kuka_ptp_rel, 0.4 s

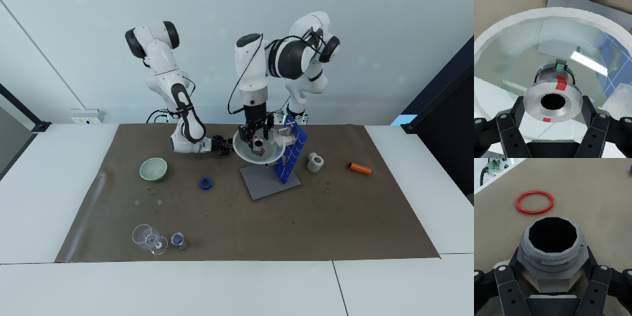R joints 5 14 18 -140 79 117 -151, 327 -37 17, -34 84 -42, 93 37 -1, 67. L joints -23 16 -24 -76 24 96 103, 571 69 327, 26 17 -95, -56 83 0, 72. Camera 1044 -33 878, -59 3 -81, 2 100 2

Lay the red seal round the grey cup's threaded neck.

R: GRIP(27.1)
L: PTP_REL {A1 0.33, A2 -0.39, A3 0.00, A4 -1.97, A5 -0.09, A6 1.57, A7 -0.37}
L: GRIP(31.8)
